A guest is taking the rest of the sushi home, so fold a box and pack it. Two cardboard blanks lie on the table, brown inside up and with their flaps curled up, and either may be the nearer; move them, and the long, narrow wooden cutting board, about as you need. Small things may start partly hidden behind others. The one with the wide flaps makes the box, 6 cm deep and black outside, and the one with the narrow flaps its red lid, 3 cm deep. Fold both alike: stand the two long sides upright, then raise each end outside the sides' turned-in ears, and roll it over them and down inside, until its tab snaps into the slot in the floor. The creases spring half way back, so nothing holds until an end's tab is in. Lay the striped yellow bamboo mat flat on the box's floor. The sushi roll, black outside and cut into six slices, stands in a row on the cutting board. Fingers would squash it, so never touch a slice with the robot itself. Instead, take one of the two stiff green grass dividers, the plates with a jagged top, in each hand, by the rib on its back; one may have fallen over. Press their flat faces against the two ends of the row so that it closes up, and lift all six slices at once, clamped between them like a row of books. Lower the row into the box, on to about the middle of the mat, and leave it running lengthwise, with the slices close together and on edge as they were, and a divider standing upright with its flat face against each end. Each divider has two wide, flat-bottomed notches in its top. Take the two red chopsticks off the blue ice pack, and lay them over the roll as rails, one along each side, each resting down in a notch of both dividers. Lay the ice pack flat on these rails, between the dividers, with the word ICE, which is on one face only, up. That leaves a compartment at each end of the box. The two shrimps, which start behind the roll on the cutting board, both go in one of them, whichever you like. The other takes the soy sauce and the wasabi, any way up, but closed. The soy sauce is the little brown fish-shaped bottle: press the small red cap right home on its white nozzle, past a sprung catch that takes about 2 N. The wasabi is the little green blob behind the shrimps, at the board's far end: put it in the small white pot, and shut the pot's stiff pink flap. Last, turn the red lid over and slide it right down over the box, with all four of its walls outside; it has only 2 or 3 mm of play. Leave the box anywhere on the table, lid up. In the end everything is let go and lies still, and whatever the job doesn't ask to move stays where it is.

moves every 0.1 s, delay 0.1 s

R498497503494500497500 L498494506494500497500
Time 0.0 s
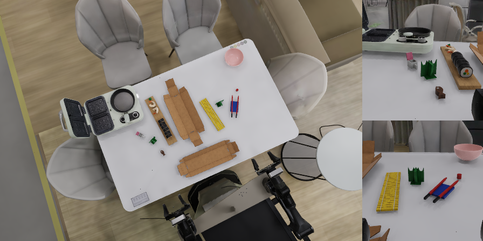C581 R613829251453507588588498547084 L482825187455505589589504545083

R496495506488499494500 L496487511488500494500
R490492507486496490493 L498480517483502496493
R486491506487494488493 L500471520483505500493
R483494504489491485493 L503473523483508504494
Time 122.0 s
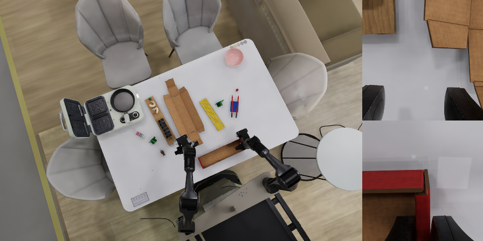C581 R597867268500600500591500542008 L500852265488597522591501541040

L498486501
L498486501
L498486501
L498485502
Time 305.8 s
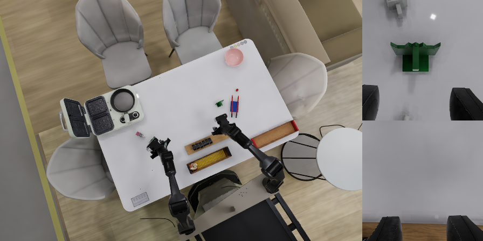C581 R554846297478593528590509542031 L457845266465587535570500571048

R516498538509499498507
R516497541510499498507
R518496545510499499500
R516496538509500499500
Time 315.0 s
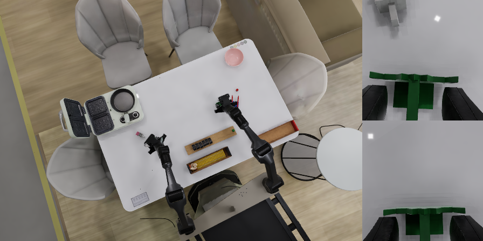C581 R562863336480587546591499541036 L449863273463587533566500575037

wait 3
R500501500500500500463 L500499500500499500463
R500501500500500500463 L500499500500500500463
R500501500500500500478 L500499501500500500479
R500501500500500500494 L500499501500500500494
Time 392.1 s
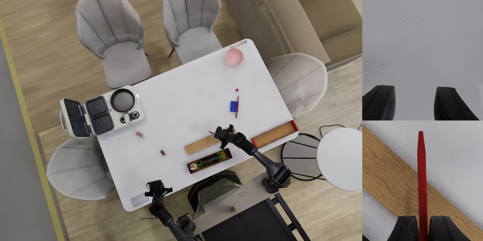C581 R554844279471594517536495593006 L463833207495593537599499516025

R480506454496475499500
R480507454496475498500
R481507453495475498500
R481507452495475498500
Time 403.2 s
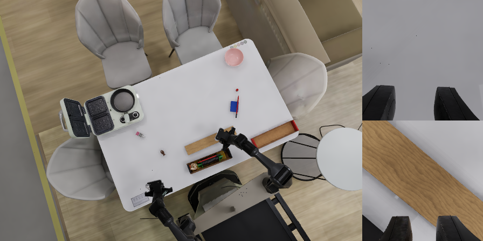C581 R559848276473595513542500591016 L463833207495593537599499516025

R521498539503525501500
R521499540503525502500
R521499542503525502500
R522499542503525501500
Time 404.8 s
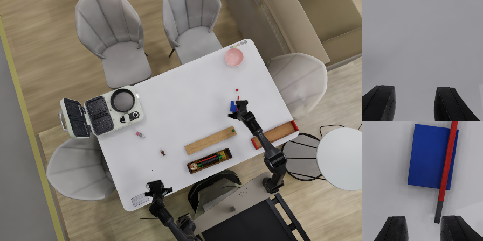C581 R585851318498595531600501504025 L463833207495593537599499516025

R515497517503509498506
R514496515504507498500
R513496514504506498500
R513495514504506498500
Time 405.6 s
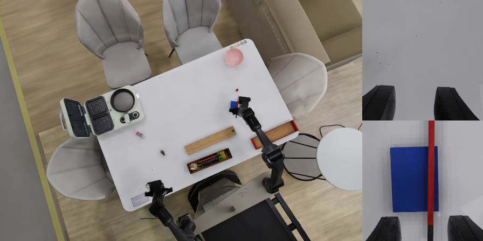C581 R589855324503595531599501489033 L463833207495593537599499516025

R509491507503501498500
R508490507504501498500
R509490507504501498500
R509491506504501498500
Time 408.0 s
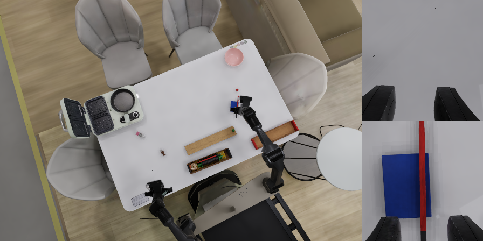C581 R591854325504595532599500487033 L463833207495593537599499516025

R500495502
R500495502
R500495502
R500495502
R500495502
R500496502
R500497502
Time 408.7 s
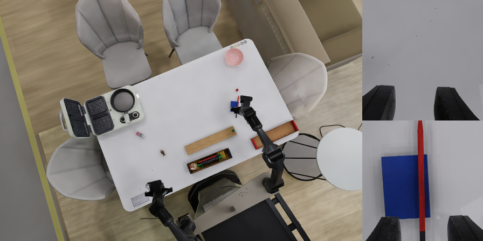C581 R591854326504594533599500487033 L463833207495593537599499516025

R500498502
R500498502
R499499501
R499499501
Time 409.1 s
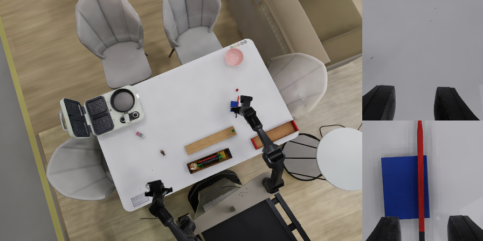C581 R591853326504594533599500487033 L463833207495593537599499516025

R499499501
R499498501
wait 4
R500511507501500500495
R500522512500500500495
R500524512500500500495
R501527511499500499495
R501525509499500499495
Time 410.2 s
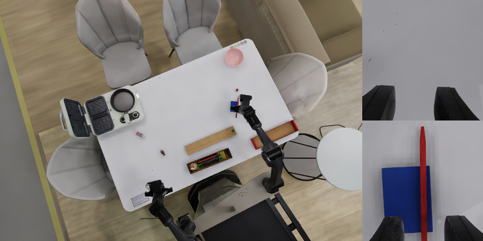C581 R591857329504594534599500488027 L463833207495593537599499516025

R501522509499500499495
R501518507500500500495
R501516505
R501514503
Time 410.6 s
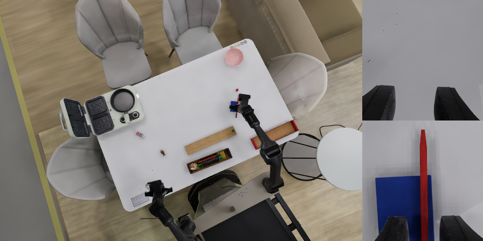C581 R591863332504594535599500488021 L463833207495593537599499516025

R501515501
R502517499
R502517499
R502517499
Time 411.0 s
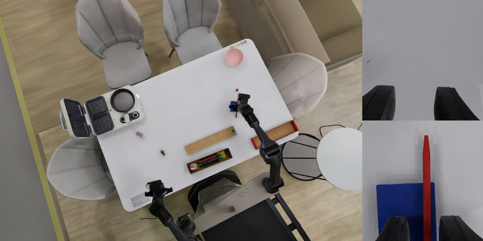C581 R591865333504593536599501488020 L463833207495593537599499516025

R502515499
R501512498
R502510498
R502508497
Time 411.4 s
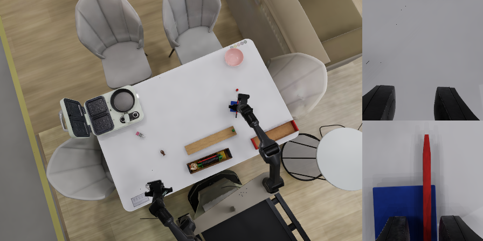C581 R591867333504593536599501489020 L463833207495593537599499516025

R502508497
R502508497
R502508497
R502508498
R501506498
R501506498
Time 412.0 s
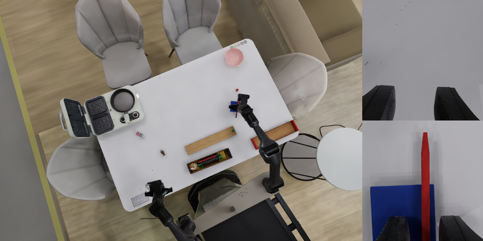C581 R591868333504594535599500488020 L463833207495593537599499516025

R501505498
R501505498
R501505498
R501505498
R501505498
R500505498
R501504498
R501504499
R501504498
R500504498
R500506499
R501507499
R501507499
R500506499
R500505498
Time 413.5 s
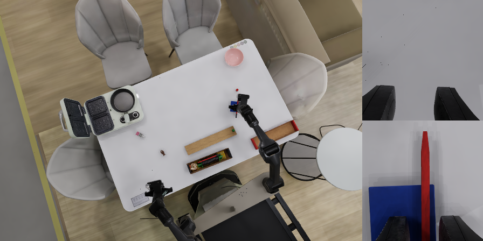C581 R591868333504594535599500489020 L463833207495593537599499516025

R501505498
R501505498
R501505498
R501505498
R501505498
R501504498
R501504498
R501504498
R501504498
R501504498
R501504498
R501504498
R501504498
R501503498
R501503498
R500503498
R500503498
R501503499
R501503499
R501503498498500499495
R500503498498500499495
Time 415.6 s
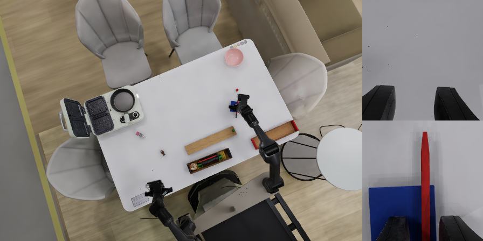C581 R591869333504593535599501488020 L463833207495593537599499516025

R501503498498500499495
R501503498498500499495
R501503498498500499495
R500503498498500499495
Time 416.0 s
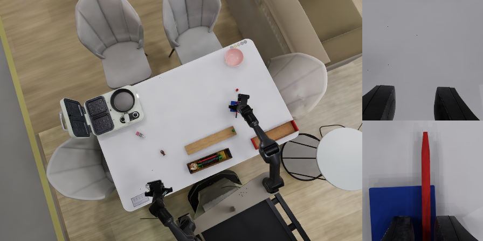C581 R591869333504593536599501488013 L463833207495593537599499516025

R500503498498500499495
R500503498499500499495
R500503498499500499495
R500503498498500500495
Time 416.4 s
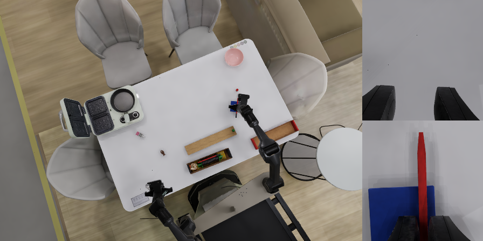C581 R591869333504593535599501488005 L463833207495593537599499516025

R500503498498500500495
R500503498499500499495
R500503498499500499509
R500503498
R500503498
R500503498
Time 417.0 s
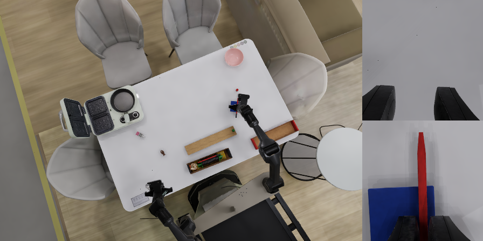C581 R591869333504593536599501487005 L463833207495593537599499516025

R500502498
R500502498
R500503498
R500502498
R500502498
R500503498
R500502498
R500502498
R500502498
R500493498
R500483498
R497469492499497500500
R494455489500494500500
R489443488502492502500
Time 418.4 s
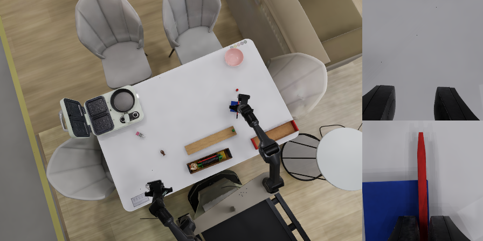C581 R593868332506594532599498487005 L463833207495593537599499516025

R487435488504491502500
R483443483504487502500
R481453477504484502500
R478469471502480502500
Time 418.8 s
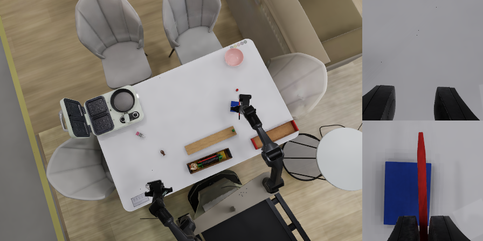C581 R591852327503594533600497497005 L463833207495593537599499516025

R476481466501478501500
R473488465502476501500
R471490466503475502500
R471489466503474502500
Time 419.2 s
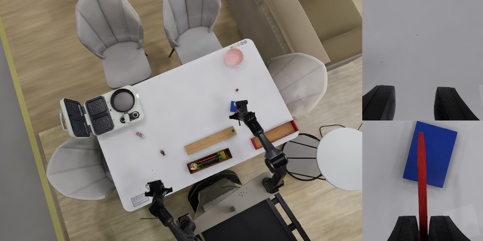C581 R586849315498595531598496520005 L463833207495593537599499516025

R471490466502474502500
R471490465502474503500
R471491465502475503500
R471492465502475503500
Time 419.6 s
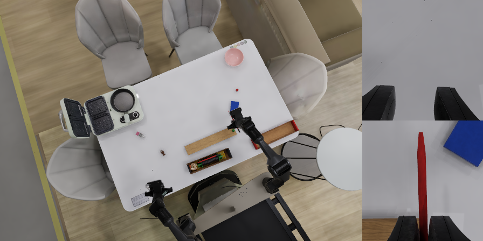C581 R579848303490596528589496546005 L463833207495593537599499516025

R470493465501475503500
R470494464501475503500
R470495463500475503500
R470495463500475503500
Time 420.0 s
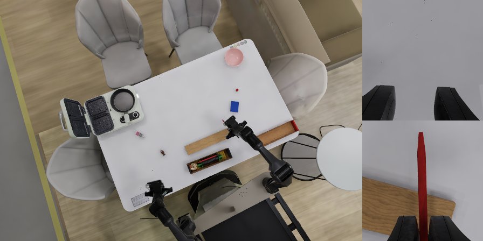C581 R573847293485596524576496565005 L463833207495593537599499516025

R470495462500475503500
R471496461500475503500
R471496461500476503500
R471497461499476503500
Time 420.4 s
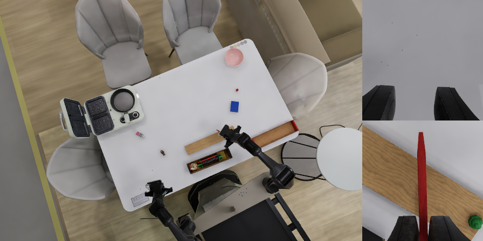C581 R566846279479596518552495585005 L463833207495593537599499516026

R471497460499476503500
R472497459498476502500
R472498458498476502500
R474498457497476501500
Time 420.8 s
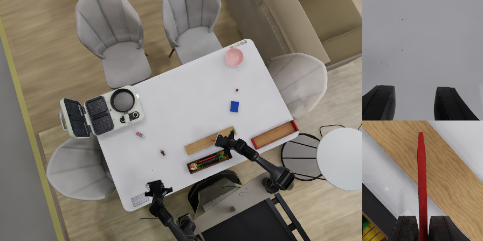C581 R558846268475596512528495596005 L463833207495593537599499516026

R475498456497475501500
R475499455497475501500
R475499455496475501500
R476501457496477501500
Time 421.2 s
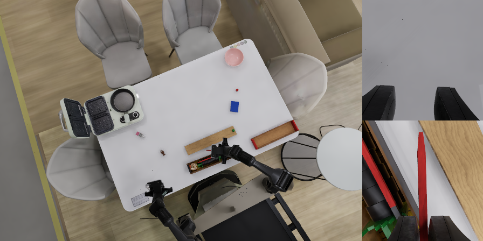C581 R552846256474597505501495600005 L463833207495593537599499516026

R477503461496480501500
R480505467496483500500
R485504477496490501500
R487504480496492501500
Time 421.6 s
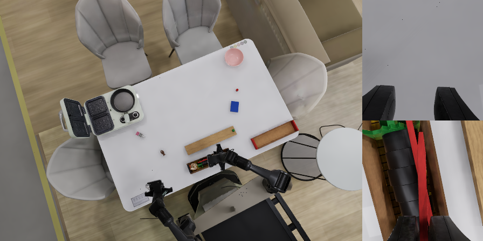C581 R547846247475597499481496598005 L463833207495593537599499516026

R487504481496492501500
R487505480496492501500
R487504481496493501500
R488503482496494501500
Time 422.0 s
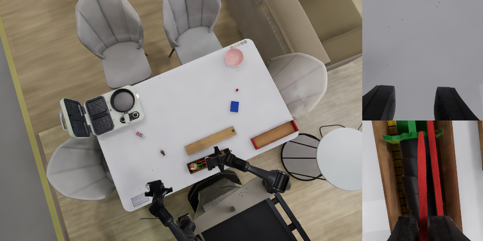C581 R545848243476597497473496596005 L463833207495593537599499516026

R488503483496494501500
R488503484496494501500
R489503484496494501500
R490501486496496502500
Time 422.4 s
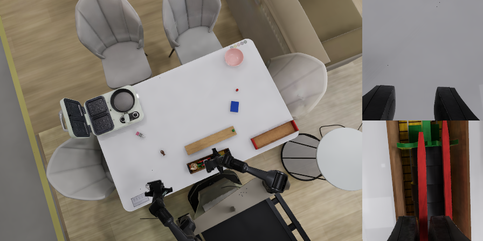C581 R543849240477597495467497594005 L463833207495593537599499516026

R492500488496497502500
R492500489496498502500
R492500490496499502500
R493500490496499502500
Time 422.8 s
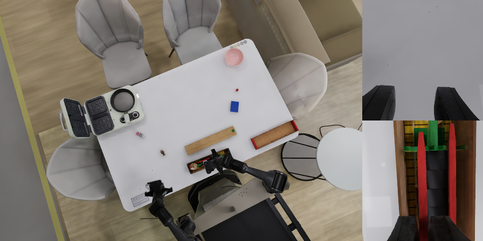C581 R543850239477597495464497593006 L463833207495593537599499516026

R493500491496499502500
R493500491496499502500
R493500491496499502500
R493500491496500501500
R493500491496500501500
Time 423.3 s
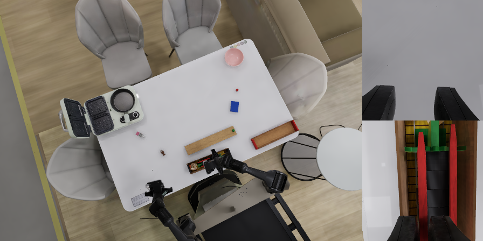C581 R543850239477597494464497593006 L463833207495593537599499516026

R494500492497500501500
R495499494497500501500
R495499494497500501500
R495499494497500501500
R495499494
R495499495
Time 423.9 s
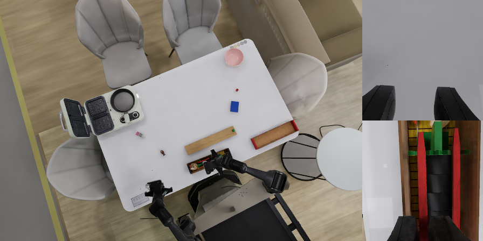C581 R542850238476597493464498593006 L463833207495593537599499516026

R496500495
R498500496
R499500497
R500500497
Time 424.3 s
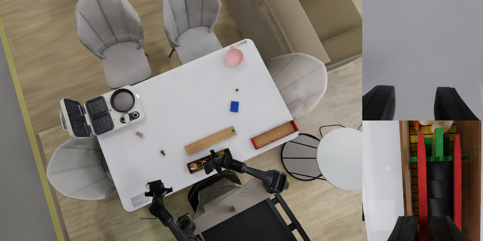C581 R541850237476597492464499593006 L463833207495593537599499516026

R500500497
R500500498
R500500498
R500500498
R500500497
R500500497
R500500498
R500500498
hold
R500503498
R500506498
R500509498
R500511498
R499513499
R499513499
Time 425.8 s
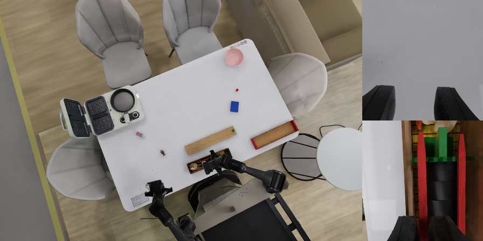C581 R541852237476597491464500593006 L463833207495593537599499516026

R499509499
R500506499
R500504499
R500503499
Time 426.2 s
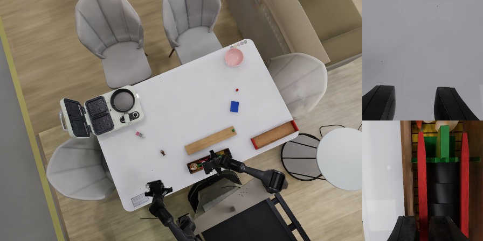C581 R541854237476597491464500593006 L463833207495593537599499516026

R500502499500500501514
R500502499500500501510
R499502499500500501505
hold
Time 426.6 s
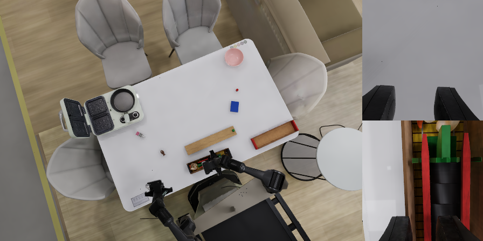C581 R541854236476597491464500593016 L463833207495593537599499516026

hold
hold
hold
hold
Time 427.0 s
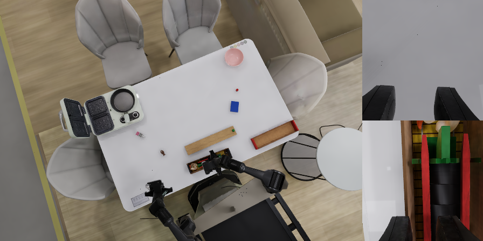C581 R541854236476597491464500593016 L463833207495593537599499516026

R501494500
R501486500
R507481512501507501500
R513476525502514502500
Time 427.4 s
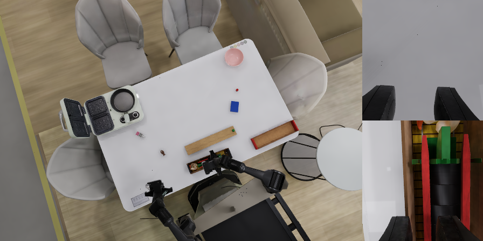C581 R541853236475596491464500593016 L463833207495593537599499516026

R512479525502514502500
R516487532502518502500
R518493534502520502500
R521496539503524503500
